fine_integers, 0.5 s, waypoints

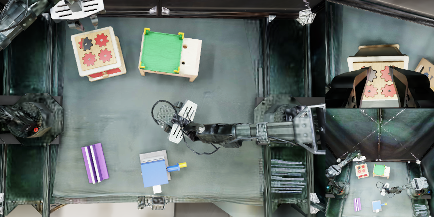R 21 -43 42, 30 43 -85, -89 44 -8, 64. L 308 234 161, -3 -1 -100, 22 -98 0, 33. Camera -2 2 884, 6 -2 -100, 0 -100 2
2124,-4305,4170,-14030,22089,2941,6360,30824,23389,16102,31194,3496,-419,3300

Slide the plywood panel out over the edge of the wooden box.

2124,-4301,4174,-14028,22090,2943,6360,31015,23628,15017,31223,3706,-213,3212
